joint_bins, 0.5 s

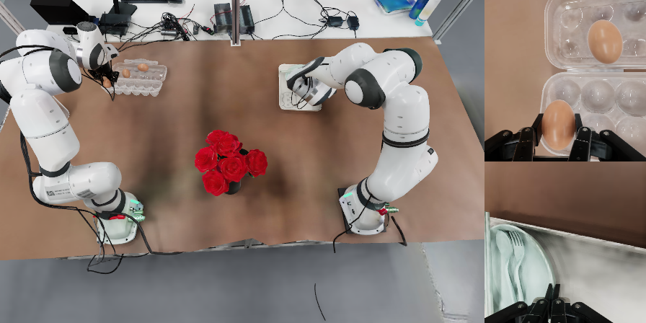R joints 34 33 -8 -125 65 187 47, 600 -362 27, 44 5 -89, -89 -7 -45, 4. L joints 9 33 -1 -105 20 140 0, 646 666 68, 2 20 -98, -10 -97 -21, 43. Camera -301 24 1160, 40 -3 -91, -4 -100 1

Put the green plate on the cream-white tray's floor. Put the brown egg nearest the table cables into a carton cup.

134 127 122 127 127 123 131 87 128 129 128 129 128 128 128 158
